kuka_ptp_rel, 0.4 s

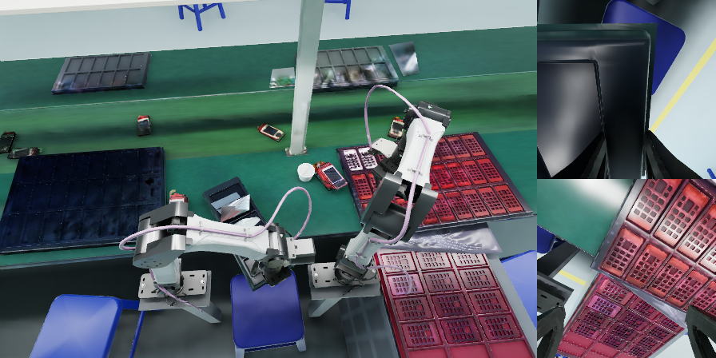R joints -32 90 88 -88 0 -67, 226 -402 227, -1 0 -100, 57 -82 0, 89. L joints -88 101 65 -57 0 -25, 11 -35 78, 0 4 -100, -89 -45 -1, 26. Camera -197 -23 938, 53 -2 -85, -6 -100 -1

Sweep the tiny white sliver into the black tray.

R: PTP_REL {A1 0.01, A2 -0.02, A3 0.02, A4 -0.06, A5 -0.01, A6 0.03}
R: GRIP(89.6)
L: PTP_REL {A1 8.15, A2 5.56, A3 6.42, A4 -1.07, A5 0.05, A6 0.45}
L: GRIP(0.0)
